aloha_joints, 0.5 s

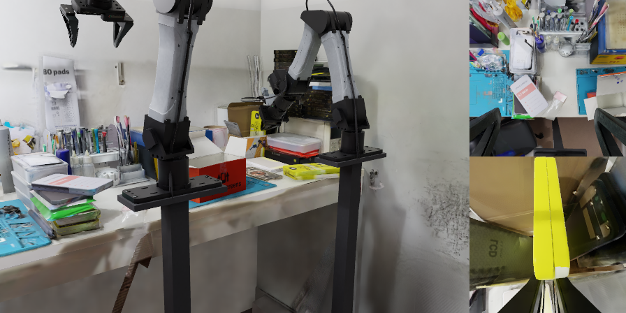R joints -10 110 49 19 -2 5, 457 -350 123, 74 -9 -67, -20 -98 -9, 12. L joints 13 77 98 -84 6 11, 274 326 410, 46 1 -89, 1 -100 0, 98. Camera -758 692 375, 78 -58 -22, -60 -80 0
[0.224, 1.346, 1.717, -1.471, 0.097, 0.197, 1.00, -0.169, 1.924, 0.861, 0.327, -0.036, 0.087, 0.12]

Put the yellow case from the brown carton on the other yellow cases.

[0.224, 1.346, 1.717, -1.471, 0.097, 0.197, 1.00, -0.170, 1.924, 0.859, 0.348, -0.032, 0.089, 0.00]
